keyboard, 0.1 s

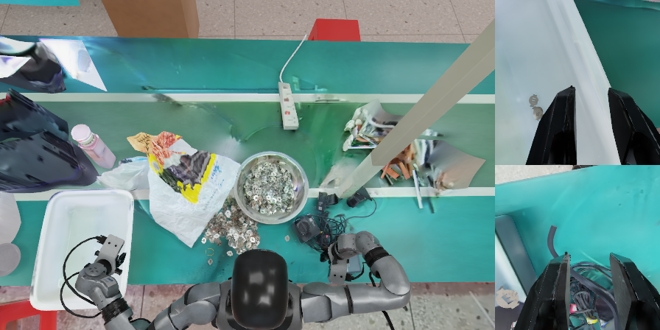R 283 1079 89, -14 98 -15, -98 -11 16, 29. L -383 1020 106, 6 87 49, 92 14 -36, 25. Camera 1149, 2 93 37, 100 -2 0

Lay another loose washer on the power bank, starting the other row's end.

R> a27 f5 q2 j2 x5 L> d29 f9 i1 e2 l3 x1
